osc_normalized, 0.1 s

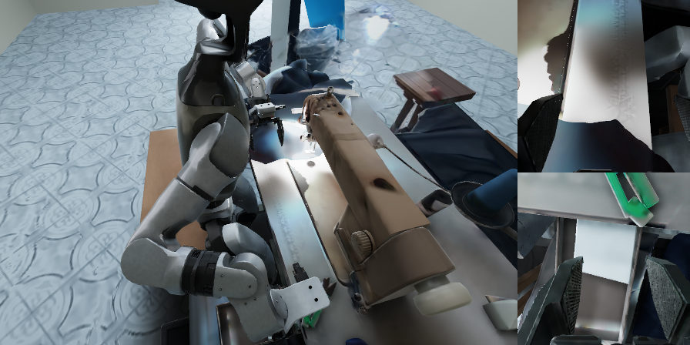R 57 -351 48, 32 4 -95, 12 -99 0, 43. L 130 70 86, 2 -78 -62, -100 -4 1, 82. Camera -14 -414 587, 15 61 -78, 97 -24 0

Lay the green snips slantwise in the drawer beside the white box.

[0.086, -0.001, 0.000, 0.012, -0.031, 0.136, -0.21, 0.000, 0.000, 0.000, 0.000, 0.000, 0.000, -1.00]
